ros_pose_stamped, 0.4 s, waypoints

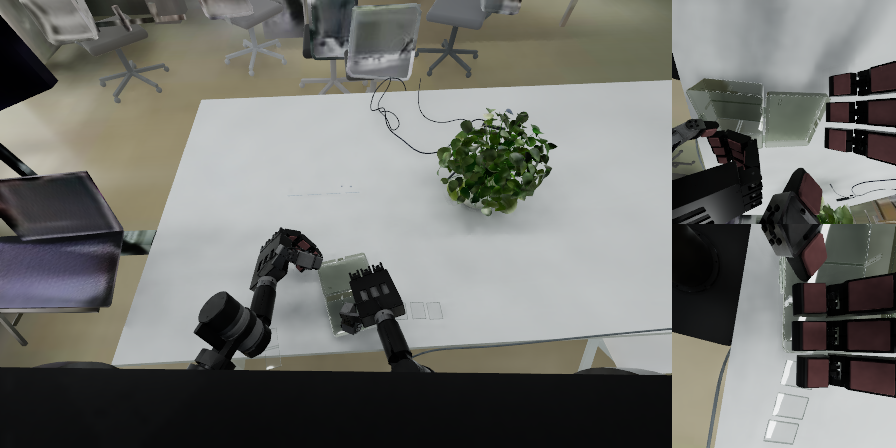R 421 -56 36, 16 72 -67, 68 -58 -46, 8, tips -18 94 159, -33 96 127, -37 117 105, -35 139 83. L 539 77 139, 61 -78 12, -45 -22 86, 59, tips -23 -98 157, -25 -155 168, -28 -181 147, -27 -199 118. Base. Camera 110 -2 933, 57 3 -82, 2 -100 -2
right_pose: {position: {x: 0.4215, y: -0.0555, z: 0.0356}, orientation: {x: -0.861, y: -0.306, z: -0.217, w: 0.343}}
right_gripper: {position: 0.0077}
right_thumb: {thumb_x: -0.0184, thumb_y: 0.0939, thumb_z: 0.1586}
right_index: {index_x: -0.0328, index_y: 0.0957, index_z: 0.1265}
right_middle: {middle_x: -0.0366, middle_y: 0.1171, middle_z: 0.1049}
right_ring: {ring_x: -0.0350, ring_y: 0.1388, ring_z: 0.0828}
left_pose: {position: {x: 0.5392, y: 0.0767, z: 0.1394}, orientation: {x: 0.661, y: 0.048, z: 0.415, w: 0.624}}
left_gripper: {position: 0.0595}
left_thumb: {thumb_x: -0.0230, thumb_y: -0.0985, thumb_z: 0.1568}
left_index: {index_x: -0.0245, index_y: -0.1551, index_z: 0.1682}
left_middle: {middle_x: -0.0283, middle_y: -0.1806, middle_z: 0.1467}
left_ring: {ring_x: -0.0273, ring_y: -0.1988, ring_z: 0.1184}
base: {forward: 0.0000, left: 0.0000, turn_left: 0.000}

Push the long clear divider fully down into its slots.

right_pose: {position: {x: 0.4220, y: -0.0524, z: 0.0349}, orientation: {x: -0.861, y: -0.305, z: -0.217, w: 0.344}}
right_gripper: {position: 0.0067}
right_thumb: {thumb_x: -0.0181, thumb_y: 0.0939, thumb_z: 0.1589}
right_index: {index_x: -0.0328, index_y: 0.0955, index_z: 0.1264}
right_middle: {middle_x: -0.0361, middle_y: 0.1164, middle_z: 0.1042}
right_ring: {ring_x: -0.0349, ring_y: 0.1382, ring_z: 0.0823}
left_pose: {position: {x: 0.5393, y: 0.0766, z: 0.1395}, orientation: {x: 0.661, y: 0.048, z: 0.415, w: 0.624}}
left_gripper: {position: 0.0589}
left_thumb: {thumb_x: -0.0233, thumb_y: -0.0987, thumb_z: 0.1560}
left_index: {index_x: -0.0248, index_y: -0.1545, index_z: 0.1677}
left_middle: {middle_x: -0.0280, middle_y: -0.1810, middle_z: 0.1470}
left_ring: {ring_x: -0.0270, ring_y: -0.1992, ring_z: 0.1187}
base: {forward: -0.0003, left: 0.0002, turn_left: 0.000}
